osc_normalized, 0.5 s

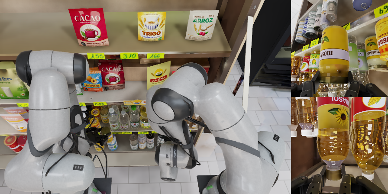R 398 -144 -106, 98 -20 -9, 20 98 2, 30. L 371 252 -201, 65 -56 -51, 65 76 -1, 54. Camera -197 34 872, 61 -2 -80, -3 -100 0

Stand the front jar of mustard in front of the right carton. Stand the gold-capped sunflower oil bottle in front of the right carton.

[-0.169, -0.087, 0.466, -0.008, 0.016, -0.213, 1.00, -0.071, -0.397, 0.390, -0.006, -0.003, -0.131, 0.68]
